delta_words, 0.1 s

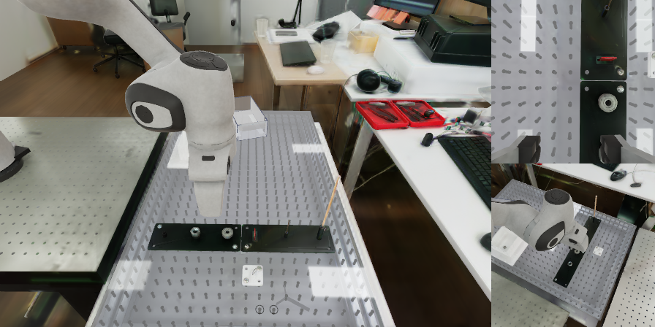R -60 419 408, 1 100 -1, 0 -1 -100, 46. Camera 504, 0 63 77, 100 0 0

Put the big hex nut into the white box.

R right 18 down 16 near 38 tipleft 1 open 2
